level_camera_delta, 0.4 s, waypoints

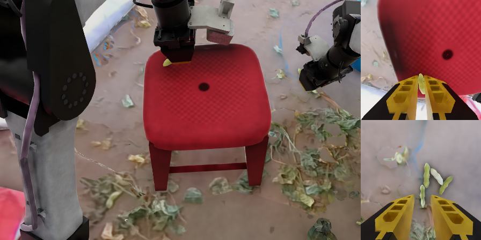R 313 658 535, -10 96 28, 91 -3 42, 30. L -20 435 431, 13 99 -1, -7 0 -100, 10. Camera 687, -5 84 54, 100 6 0

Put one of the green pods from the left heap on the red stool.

R502523496498500498498 L498511501497500503497
